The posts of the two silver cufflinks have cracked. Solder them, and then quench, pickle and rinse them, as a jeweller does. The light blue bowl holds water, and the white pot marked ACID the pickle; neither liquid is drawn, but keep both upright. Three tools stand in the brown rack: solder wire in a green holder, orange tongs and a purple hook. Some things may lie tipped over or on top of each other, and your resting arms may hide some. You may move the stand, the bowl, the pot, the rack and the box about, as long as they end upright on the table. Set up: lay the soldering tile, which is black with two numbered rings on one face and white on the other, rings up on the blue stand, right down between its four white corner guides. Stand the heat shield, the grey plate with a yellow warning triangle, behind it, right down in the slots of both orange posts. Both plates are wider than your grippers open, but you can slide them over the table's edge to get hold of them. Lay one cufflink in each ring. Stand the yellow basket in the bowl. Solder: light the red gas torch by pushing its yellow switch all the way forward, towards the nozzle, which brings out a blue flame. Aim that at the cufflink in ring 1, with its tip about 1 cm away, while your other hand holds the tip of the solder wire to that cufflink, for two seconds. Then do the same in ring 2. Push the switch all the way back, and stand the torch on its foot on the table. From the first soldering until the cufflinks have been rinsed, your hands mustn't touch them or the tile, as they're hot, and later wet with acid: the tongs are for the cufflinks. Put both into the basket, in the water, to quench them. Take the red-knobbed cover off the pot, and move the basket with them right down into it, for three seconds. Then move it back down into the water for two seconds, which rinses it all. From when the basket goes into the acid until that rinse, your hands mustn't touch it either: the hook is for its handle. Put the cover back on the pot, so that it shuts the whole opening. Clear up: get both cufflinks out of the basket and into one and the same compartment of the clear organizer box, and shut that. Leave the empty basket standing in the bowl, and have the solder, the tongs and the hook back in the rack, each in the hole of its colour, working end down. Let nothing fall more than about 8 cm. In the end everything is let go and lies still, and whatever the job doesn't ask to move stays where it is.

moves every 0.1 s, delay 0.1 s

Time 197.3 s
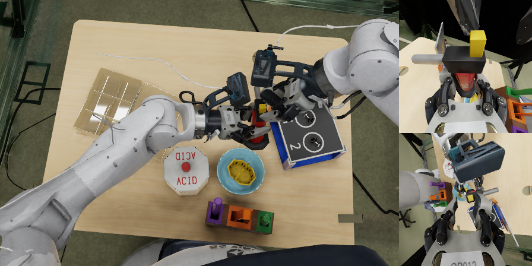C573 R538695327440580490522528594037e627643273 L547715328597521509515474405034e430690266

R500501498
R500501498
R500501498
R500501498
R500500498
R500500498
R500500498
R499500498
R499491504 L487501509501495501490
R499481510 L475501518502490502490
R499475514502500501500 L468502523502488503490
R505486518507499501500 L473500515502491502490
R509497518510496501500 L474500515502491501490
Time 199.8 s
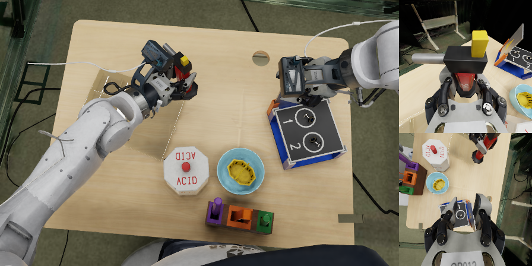C573 R547695338434575506491484598037e632645268 L500717363568527568572489432034e416688254

R511510478504490496500 L474504517502490502490
R512513475501490496500 L474505517502490502490
R511515472499490498500 L474505517502490502490
R514517473499490497500 L476506517502490502490
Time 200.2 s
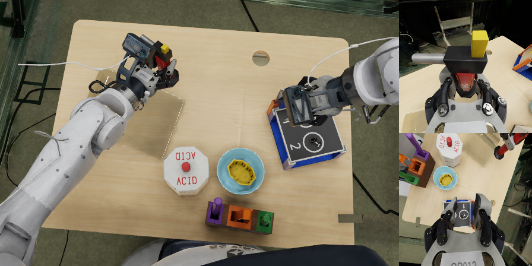C573 R550699327436577499475481595037e633631264 L487719372555526580583494445034e416688253

R515519473495491498500e494480498 L476507518502490502490
R517520475492493498500 L476508518502491501490
R519522478493494497500 L476508518502491501490
R519521478493495497500 L476509519502490502490
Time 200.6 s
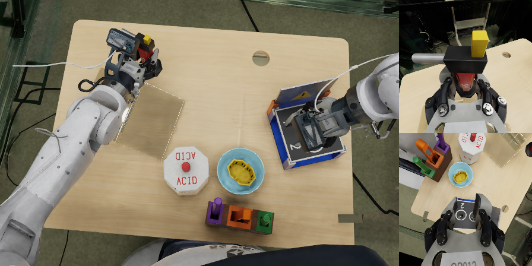C573 R556707316438577484463489592037e631624264 L475722380540525588591498459034e418689254

R518521477492495497500e490491506 L477509519502490502490e514508505
R518521477492494497500e490494508 L477509519502490502490e515507506
R519522478492494497500 L477510519502490501490
R518522477491494498500 L477511519502491501490
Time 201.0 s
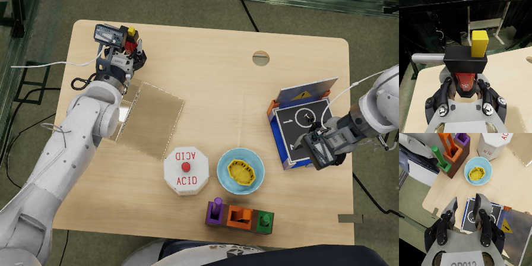C573 R563715305443577470454501589037e628622266 L463726388524523594597502474034e422691256

R517522476491494499500 L478510519502491502490
R516520479493495498500e489500511 L487513512501494501490
R513517483494496498500e486496512 L498514505
R513514486495496498500 L502514502500500500490
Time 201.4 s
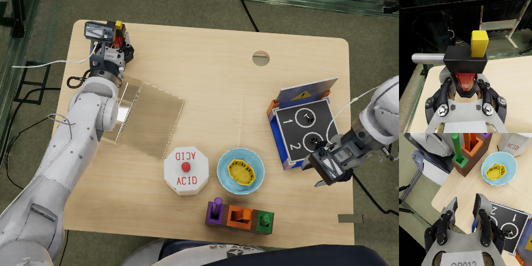C573 R569723296447573457447512584037e626624269 L454731395513521597599504486034e427692260

R510511490496497499500 L503511501
R507509491497498499500e486496510 L505509501
R505507494498498499500e482492511 L505507501
R507506495498498498500 L505505501
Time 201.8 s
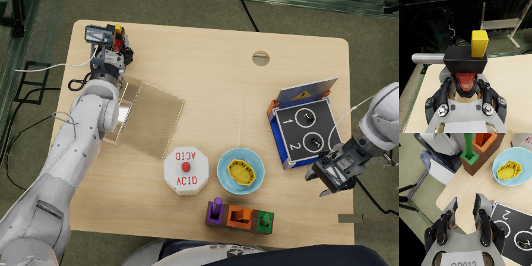C573 R572727291450571450444517581037e622623272 L452735395511521597599504487034e430693262

R504503499 L506505500
R502502501e486492507 L507506499
R501501501e481490508 L508506499
R503500501 L507506500
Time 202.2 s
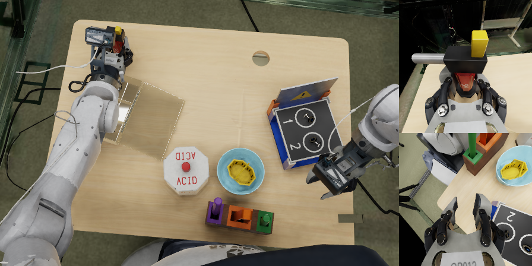C573 R572728290451570449444519580037e617622275 L452738395511521597599504488034e431693263

R502500501 L507505500
L507503500
Re491496503 L507502499
Re491496503 L507502499
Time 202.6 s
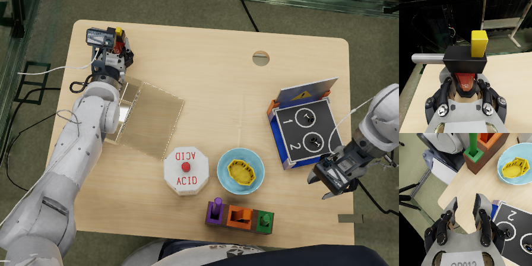C573 R573728290451571449444519580037e615620276 L452739396511521597599504488034e432693263

L507502498
L507502498
L507502498
L507502498
L507502498
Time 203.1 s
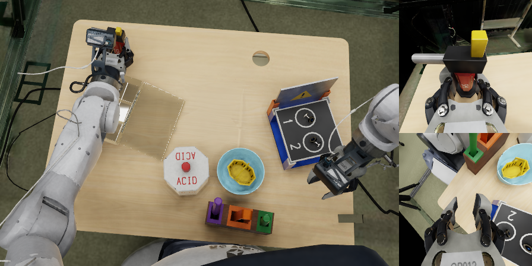C573 R573728290451571449444519580037e613619277 L452739396512521597599504487034e432693263

L506502499
L504502499
L502501499
L502501499
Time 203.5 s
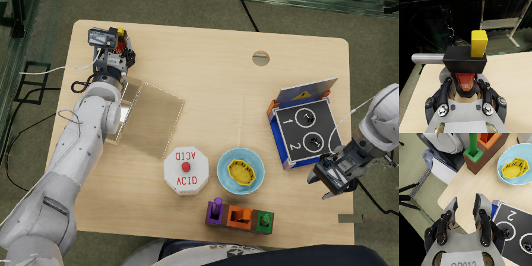C573 R573728290451571449443519580037e613619277 L453739396512521597599504486034e432693263

L501501499
hold
hold
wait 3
R486499498501492502500 L500501500500499500536
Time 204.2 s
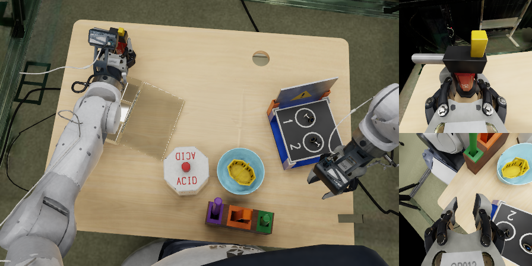C573 R573728290451571449443519580037e612619277 L454739395513521597599504486034e432693263

R472497495502485504500 L500501500500499500536
R464497493501482505500 L501501500500500500531
R464497491500482504500e467500514 L501500500500500500512
R464498492501482504500e464500513
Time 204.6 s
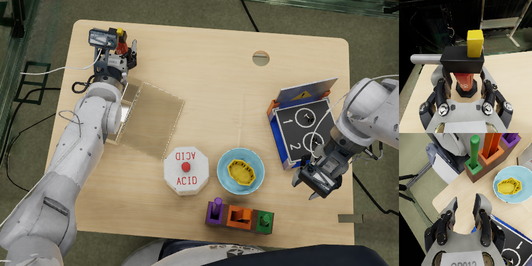C573 R563727288459570441427514567037e605619280 L454739395512521597599504486068e432693263

R466498493501482504500
R466498493501482504505 L500499500
R465498493502482504505
R467498493501483504506 L498496486
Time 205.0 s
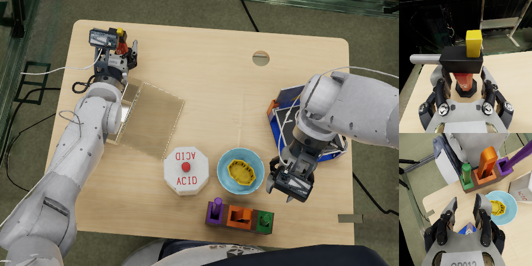C573 R549725286472570434412508546039e592620285 L454739395512521597599504486069e432693262

R470498494501485504500 L495493471
R477499495501488503500 L496495471
R478499495500488503500 L498494471
R475499495500487503500 L497491467500501500500
